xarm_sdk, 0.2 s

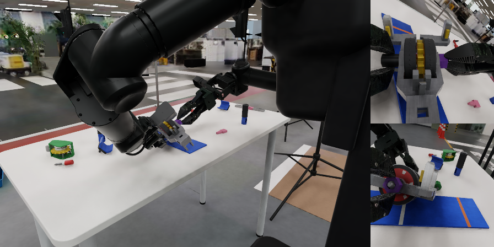R 430 -13 81, 25 81 -54, 11 -57 -81, 27. L 454 80 27, 48 -76 -44, -78 -15 -60, 24. Camera -232 644 403, 65 -68 -34, -72 -70 0
right.set_servo_cartesian([429.7, -12.7, 81.1, -123.4, -13.2, -8.3])
right.set_gripper_position(244)
left.set_servo_cartesian([453.8, 80.1, 27.2, -126.2, -41.8, -121.3])
left.set_gripper_position(214)

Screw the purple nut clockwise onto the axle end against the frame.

right.set_servo_cartesian([430.4, -11.1, 80.7, -122.2, 8.9, -22.8])
right.set_gripper_position(0)
left.set_servo_cartesian([453.9, 80.1, 27.2, -126.2, -41.8, -121.2])
left.set_gripper_position(0)
